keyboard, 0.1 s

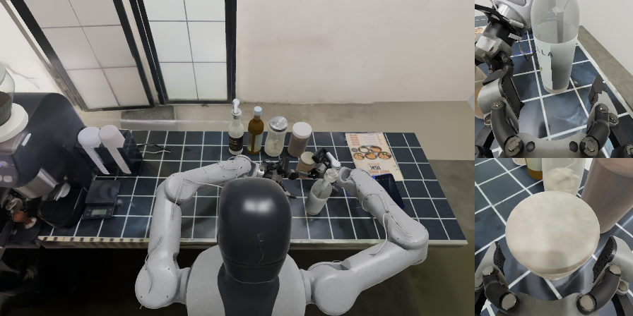R 329 1035 686, -71 37 60, 65 0 76, 120. L 258 977 531, 96 14 -26, -26 0 -97, 89. Camera 1117, 1 82 57, 100 -1 0

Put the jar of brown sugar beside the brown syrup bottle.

R> x40
